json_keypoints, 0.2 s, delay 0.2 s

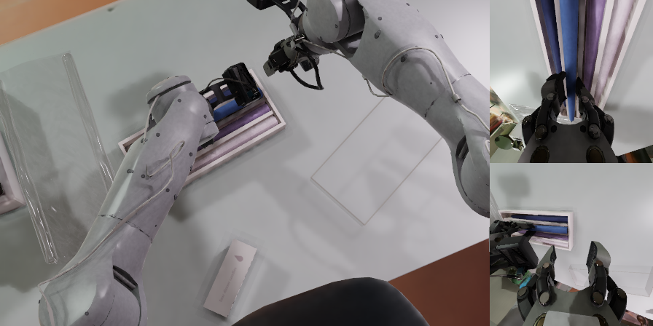R 577 -154 123, 10 32 -94, 22 -93 -30, 61. L 537 10 48, 20 -12 -97, -96 -21 -17, 16. Camera 192 33 1288, 20 -6 -98, -29 -96 0
{"right": {"points": [564.7, -193.3, 235.9, 567.8, -117.0, 134.9, 585.6, -192.0, 111.1]}, "left": {"points": [513.8, 23.6, 164.6, 519.9, 5.8, 44.7, 554.7, 13.3, 50.8]}}

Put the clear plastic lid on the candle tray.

{"right": {"points": [564.3, -193.2, 235.6, 567.6, -117.1, 134.6, 585.4, -191.4, 110.9]}, "left": {"points": [514.4, 23.1, 163.8, 515.0, 4.5, 42.9, 560.9, 14.5, 50.9]}}
